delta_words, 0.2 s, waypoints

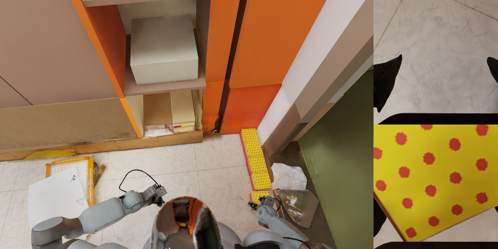R 416 1512 224, 13 95 27, 89 1 -46, 92. L -147 1356 270, 46 85 27, 51 0 -86, 92. Camera 1541, -2 88 48, 100 2 0

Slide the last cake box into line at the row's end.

R right 20 down 1 away 9 cw 1 L right 0 tipaway 0
